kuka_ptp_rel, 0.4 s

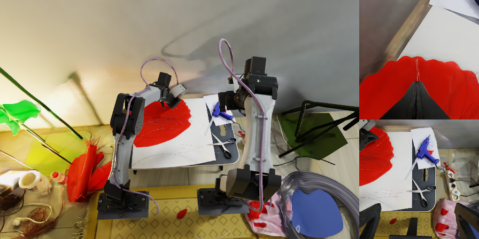R joints -13 73 90 -79 -7 -12, 270 -248 321, 47 3 -88, 3 -100 -1, 90. L joints -21 133 99 -24 20 31, 506 -39 61, 35 -49 -80, -84 -55 -3, 0. Camera -180 -35 902, 56 -1 -83, -4 -100 -2

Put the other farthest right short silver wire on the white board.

L: PTP_REL {A1 0.02, A2 0.03, A3 0.09, A4 -0.06, A5 0.00, A6 0.01}
